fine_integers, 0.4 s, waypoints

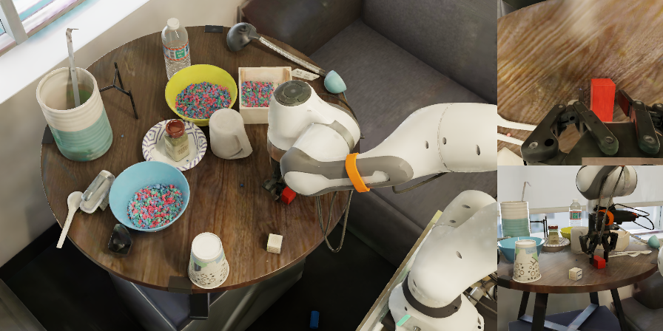R 376 47 22, -2 0 -100, 4 100 0, 54. Camera -8 696 1284, 33 -43 -84, -79 -61 1
37582,4660,2233,-669,-31246,12,5404

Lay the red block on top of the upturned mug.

38197,4797,2145,-664,-31360,5,1006
